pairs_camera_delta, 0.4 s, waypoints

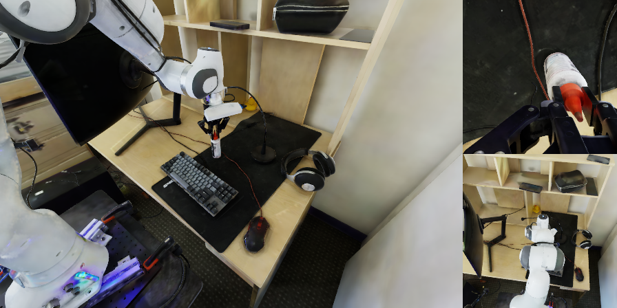R -73 -79 832, 0 74 67, -90 30 -33, 24. Camera 617, -2 -75 -66

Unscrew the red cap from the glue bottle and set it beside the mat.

position x=+3 y=-14 z=-20 rotation rx=-1.1 ry=-13.0 rz=-12.7 grip=-24
